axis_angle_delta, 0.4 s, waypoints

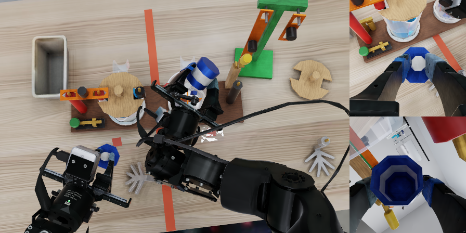R 376 -106 148, 86 -47 -17, 49 71 50, 44. L 246 101 135, 71 -40 -58, -49 -87 0, 16. Camera 132 -15 817, 24 -4 -97, -15 -99 0

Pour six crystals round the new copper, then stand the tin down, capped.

right position: 0.1 -0.2 0.5; rotation: 0.88 0.47 0.01 8.3; gripper: 0.0
left position: 0.0 0.0 0.0; gripper: 0.0
